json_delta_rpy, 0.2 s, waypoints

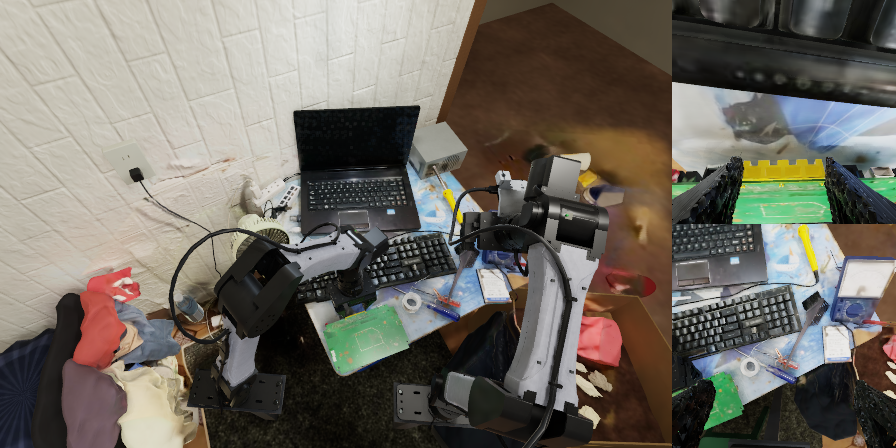R 267 -267 310, 46 3 -89, 2 -100 -3, 94. L 200 -25 32, -26 -12 -96, 39 -92 1, 56. Camera -103 9 898, 54 3 -84, 6 -100 1

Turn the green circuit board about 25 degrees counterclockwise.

{"right": {"position": {"x": 0.0, "y": 0.0, "z": 0.1}}, "left": {"position": {"x": 6.2, "y": 0.4, "z": -1.0}, "rotation": {"roll": 0.2, "pitch": -0.1, "yaw": 0.2}, "grip": 0.55}}
